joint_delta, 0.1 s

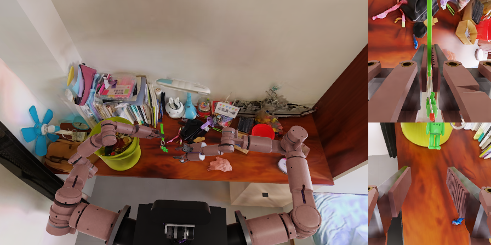R joints -7 71 13 -91 73 46 8, 366 48 233, 21 70 -68, 98 -19 10, 41. L joints -127 -71 121 -119 -51 82 -78, 459 138 251, 25 -65 -72, 2 -74 67, 4. Camera -101 -16 1301, 53 3 -85, 5 -100 0

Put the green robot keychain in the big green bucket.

R500500500500500500500501 L418584436572387613417496
